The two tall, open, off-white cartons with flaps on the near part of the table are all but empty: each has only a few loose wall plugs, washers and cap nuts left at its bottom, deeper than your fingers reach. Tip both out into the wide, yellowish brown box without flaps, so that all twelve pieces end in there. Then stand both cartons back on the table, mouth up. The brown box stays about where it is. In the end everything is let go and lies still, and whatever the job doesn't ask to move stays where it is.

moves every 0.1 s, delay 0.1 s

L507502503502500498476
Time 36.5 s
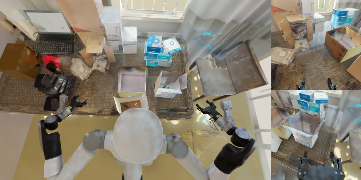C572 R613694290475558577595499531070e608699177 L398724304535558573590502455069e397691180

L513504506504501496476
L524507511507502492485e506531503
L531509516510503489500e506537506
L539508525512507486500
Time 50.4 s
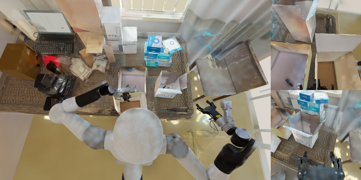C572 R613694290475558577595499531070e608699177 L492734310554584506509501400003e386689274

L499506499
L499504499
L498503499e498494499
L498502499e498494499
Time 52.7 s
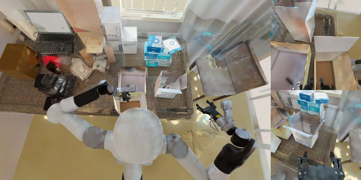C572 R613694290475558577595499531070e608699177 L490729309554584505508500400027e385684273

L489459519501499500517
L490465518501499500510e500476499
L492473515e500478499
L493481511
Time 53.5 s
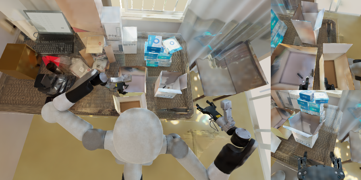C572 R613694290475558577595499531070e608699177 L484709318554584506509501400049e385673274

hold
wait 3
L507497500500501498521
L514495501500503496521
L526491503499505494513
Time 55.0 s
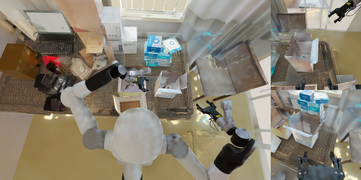C572 R613694290475558577595499531070e608699177 L527698322573568494494498400069e410676296

L563502500497503491500
L556511499496502492500
L549517499496501494500
L537520499495501495500
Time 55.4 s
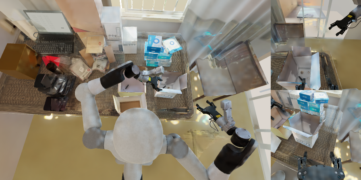C572 R613694290475558577595499531070e608699177 L551700323581558490490495401069e426682303

L528521499495501496500
L517517501496500498500
L511512501
L505506501
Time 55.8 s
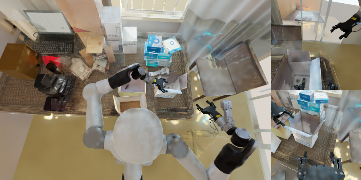C572 R613694290475558577595499531070e608699177 L561707323583553485489490401069e434687305

L501503500
hold
hold
L500504501499499499500
L500507501499498499500
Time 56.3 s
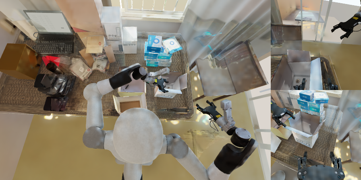C572 R613694290475558577595499531070e608699177 L562708323583553485489490401069e435688305

L497510499
L495511498
L490510500
L486508501
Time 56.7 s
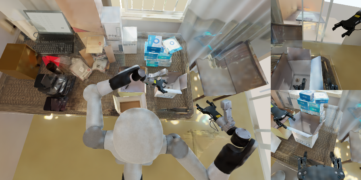C572 R613694290475558577595499531070e608699177 L562711323584552486490489401069e434691304

L483504502
L482502501
L482502502
L482502502
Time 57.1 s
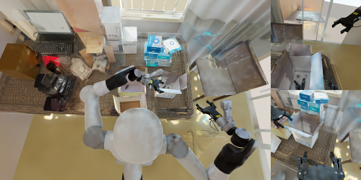C572 R613694290475558577595499531070e608699177 L555713323584552486491489401069e428692303

L483505501
L485508500e488509495
L488510499e491511495
L491512498
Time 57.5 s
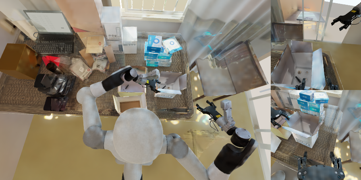C572 R613694290475558577595499531070e608699177 L549715324585552487491490401069e422693301

L494511497
L497507498
L498502499
L499502499
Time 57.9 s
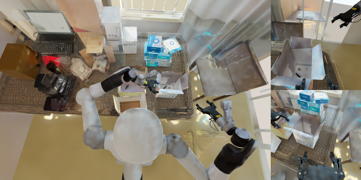C572 R613694290475558577595499531070e608699177 L547718324584552487491490401069e421695300

hold
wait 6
L502496495
L505492491500499500500
L510492494
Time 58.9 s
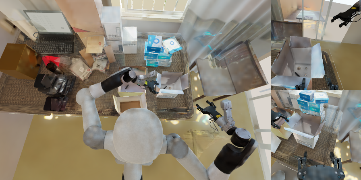C572 R613694290475558577595499531070e608699177 L547718323584553487491489401069e421695300

L514494497500499500500
L518501499
L520506499
L518511498
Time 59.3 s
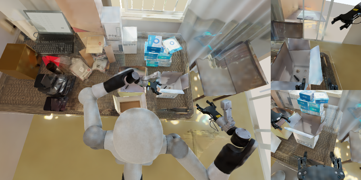C572 R613694290475558577595499531070e608699177 L553717321584553488492489401069e425696301

L514514497
L506514498
L500514499
L498514501500499500495e498512496
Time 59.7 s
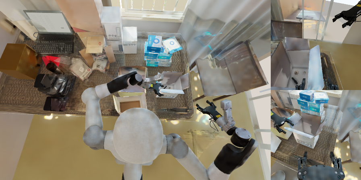C572 R613694290475558577595499531070e608699177 L557723320584553487492489401069e428699301

L497513502500499500495e498512496
L500508503499499500483
L502505506500499500485
L504504507500500500477
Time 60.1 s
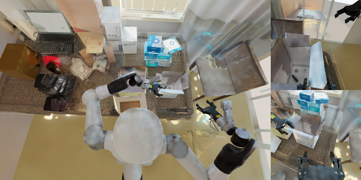C572 R613694290475558577595499531070e608699177 L556728320584553488493489401060e428702300

L505504506500500500484
L505503507500500500478
L504503507500500500485
L504503507500499500480
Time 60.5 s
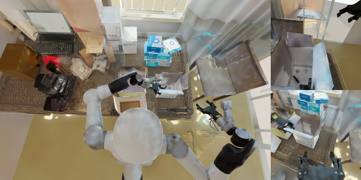C572 R613694290475558577595499531070e608699177 L558729323584553488493489401029e430702301

L503503506500499500487
L501503504500500500481
L501502502500500500486
L501501500500500501494
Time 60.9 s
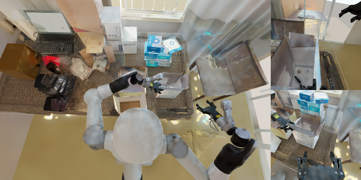C572 R613694290475558577595499531070e608699177 L558730325584553488493489401006e431702301

hold
hold
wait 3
L500495501
L500489501
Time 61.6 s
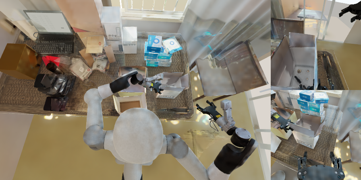C572 R613694290475558577595499531070e608699177 L559730325584553488493489401005e431702301

L500476501
L501464500
L502458499
L502458499
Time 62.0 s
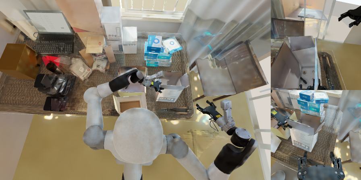C572 R613694290475558577595499531070e608699177 L558722325583555488494488401005e432698302

L502467500e504493502
L502476499e503497501
L502487499
L501492499
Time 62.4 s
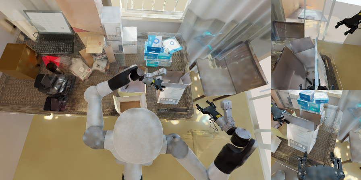C572 R613694290475558577595499531070e608699177 L558712325583554488494489401005e433695303

L501494500
L501494500
L501494499
L501494499
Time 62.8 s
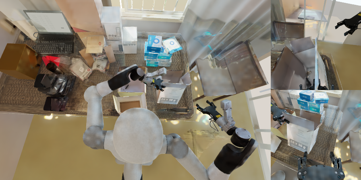C572 R613694290475558577595499531070e608699177 L558712325583554488494488401005e433695303

L501496499
L501498499
L500498499
hold
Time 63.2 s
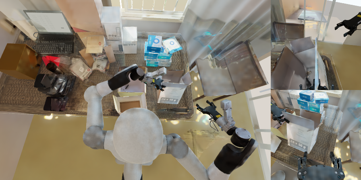C572 R613694290475558577595499531070e608699177 L559711325584554488493489401005e433695303

hold
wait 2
L502502504
L503503508
L506508515
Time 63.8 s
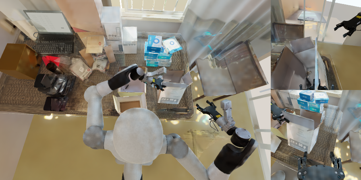C572 R613694290475558577595499531070e608699177 L559710326584553488493489401005e434694304

L509511519500501500497
L511513523
L511513526500502501497
L511512526500503500497
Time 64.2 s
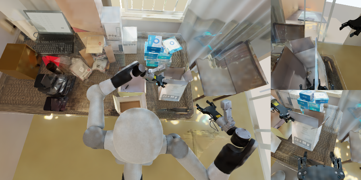C572 R613694290475558577595499531070e608699177 L563714334584552486491489401005e440693305

L511512526
L508515519500503501497
L506516511500505501497
L503513502500503501497
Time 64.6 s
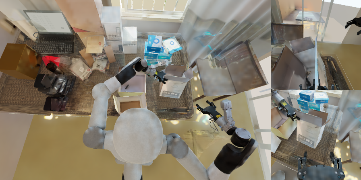C572 R613694290475558577595499531070e608699177 L566719342584552482485489402005e449690305

L500510495500502500497
L498507490502503500497
L495506490503503500497
L494505487504505500497
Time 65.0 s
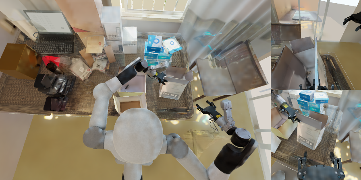C572 R613694290475558577595499531070e608699177 L566721340583552479481491402005e450691305

L493507485505506500497
L491507482506509499497
L488508481506511499497
L486509482506511499497
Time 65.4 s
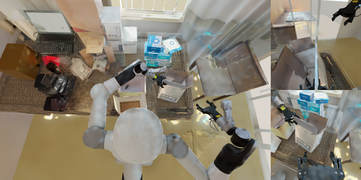C572 R613694290475558577595499531070e608699177 L564722334582552475472498404005e446691305

L485509483506512498497
L484509485506512498497
L483509486506512498497
L482509488505511498497
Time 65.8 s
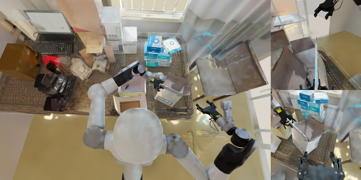C572 R613694290475558577595499531070e608699177 L558725325577552464453510412005e441692305

L483510490505510498497
L485509492505508498497
L486509494504507498497
L489508495503505498497
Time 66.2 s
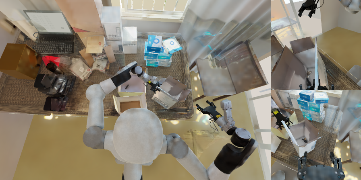C572 R613694290475558577595499531070e608699177 L551727321574552457441518421005e438692304

L491508496502503499497e493493500
L493507497e495490501
L495506500502501500497
L498504501
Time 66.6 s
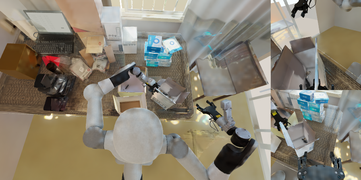C572 R613694290475558577595499531070e608699177 L548729319573552455438522425005e435691304

L499503501
L499503501
L499503501
L499503501
L499503501
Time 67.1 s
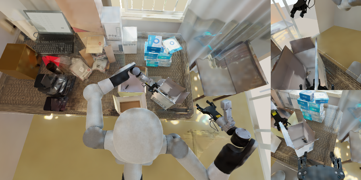C572 R613694290475558577595499531070e608699177 L548729319573552455437523426005e435691304

L500502500
hold
hold
hold
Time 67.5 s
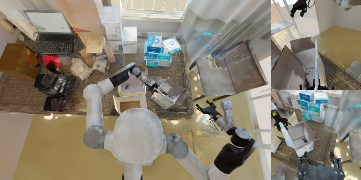C572 R613694290475558577595499531070e608699177 L548730319573552455438523425005e435691304

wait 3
L500500500500500501514
L500500500500500500514
L500499500500500500511
hold
hold
